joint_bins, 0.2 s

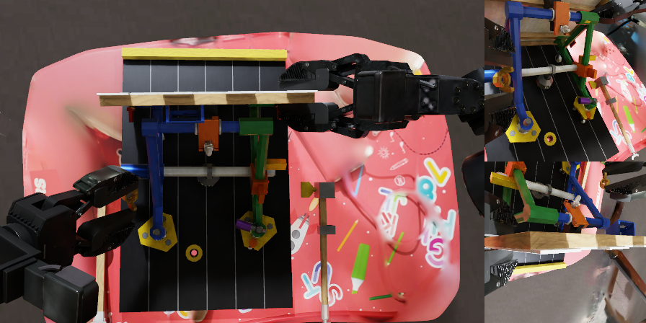R joints -27 -41 33 -93 1 8 62, 483 -110 185, 17 72 -68, 97 2 26, 15. L joints -93 64 -136 -127 17 15 0, 349 101 156, 33 -61 -72, -85 14 -51, 32. Camera 301 7 858, 14 -8 -99, -1 -100 8

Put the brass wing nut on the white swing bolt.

128 128 128 128 128 128 128 0 135 126 129 142 114 94 141 52
